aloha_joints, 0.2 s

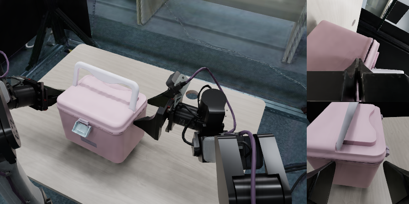R joints 29 120 66 58 -64 8, 355 142 162, -5 100 4, 100 6 -6, 84. L joints 52 93 54 -16 59 -57, 325 387 154, 86 -29 -42, 47 15 87, 0. Camera -120 -113 771, 62 30 -73, 44 -90 0
[0.911, 1.615, 0.943, -0.282, 1.035, -0.986, 0.00, 0.506, 2.087, 1.153, 1.014, -1.120, 0.131, 0.97]

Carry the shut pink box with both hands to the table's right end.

[0.759, 1.486, 0.838, -0.126, 1.036, -1.198, 0.00, 0.453, 1.955, 1.148, 0.809, -1.174, -0.018, 0.97]
